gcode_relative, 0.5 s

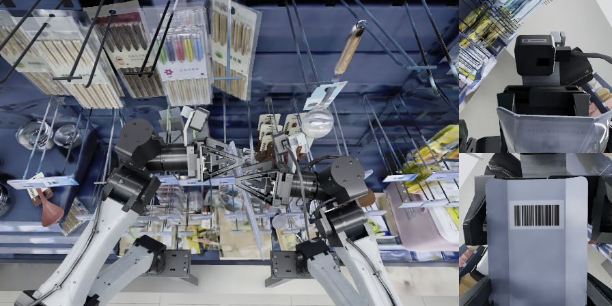R 117 -26 1223, 10 99 6, 65 -2 -76, 62. L 155 -10 1240, 1 -100 2, -64 1 77, 94. Camera -102 -6 1707, 49 1 -87, 1 -100 -1

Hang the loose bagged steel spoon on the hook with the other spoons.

T1 G91 G1 X0.1 Y0.0 Z-0.6 A-0.1 B0.2 C0.0 S57.4
T2 G91 G1 X1.4 Y0.3 Z-1.1 A0.3 B0.2 C0.0 S92.9
